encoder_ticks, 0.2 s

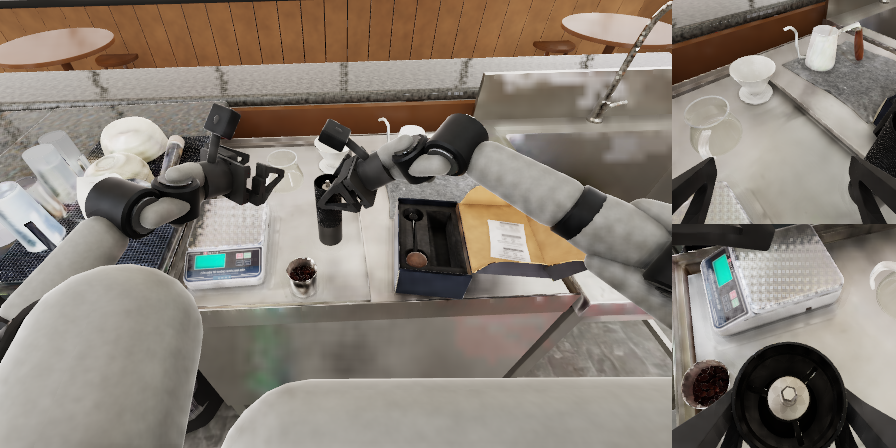R joints -35 29 -42 -110 24 44 -36, 528 80 150, 18 76 -63, 97 -24 -1, 49. L joints 9 57 14 -135 52 33 -16, 555 200 195, 77 -54 -35, -57 -82 0, 84. Torso joints 669. Base. Camera 61 59 550, 70 1 -72, 0 -100 -2
1653,2375,1569,799,2316,2552,1634,49,2153,2699,2203,509,2640,2427,1868,84,669,0,0,2048

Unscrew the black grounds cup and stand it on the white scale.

1609,2359,1581,837,2317,2550,1571,30,2154,2692,2190,504,2636,2419,1902,84,669,0,0,2048
